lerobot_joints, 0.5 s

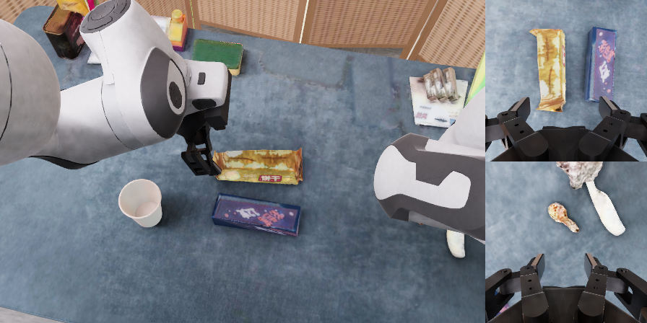R joints 12 -1 -18 -151 -2 151 -16, 429 -294 110, 2 -1 -100, -54 -84 0, 50. L joints -14 4 -2 -142 -39 148 54, 463 70 132, 3 -36 -93, -99 -12 1, 85. Camera 99 -42 823, 45 8 -89, 18 -98 0
{"right_j1.pos": 12.5, "right_j2.pos": -0.9, "right_j3.pos": -18.4, "right_j4.pos": -151.1, "right_j5.pos": -1.8, "right_j6.pos": 151.2, "right_j7.pos": -16.4, "right_grip.pos": 59, "left_j1.pos": -14.1, "left_j2.pos": 3.9, "left_j3.pos": -2.4, "left_j4.pos": -142.0, "left_j5.pos": -38.7, "left_j6.pos": 147.6, "left_j7.pos": 54.1, "left_grip.pos": 100}

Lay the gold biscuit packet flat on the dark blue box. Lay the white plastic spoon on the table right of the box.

{"right_j1.pos": 6.8, "right_j2.pos": 4.9, "right_j3.pos": -21.8, "right_j4.pos": -146.5, "right_j5.pos": 3.6, "right_j6.pos": 150.9, "right_j7.pos": -48.1, "right_grip.pos": 59, "left_j1.pos": -22.1, "left_j2.pos": 13.7, "left_j3.pos": -1.3, "left_j4.pos": -130.7, "left_j5.pos": -13.9, "left_j6.pos": 147.6, "left_j7.pos": 22.5, "left_grip.pos": 99}
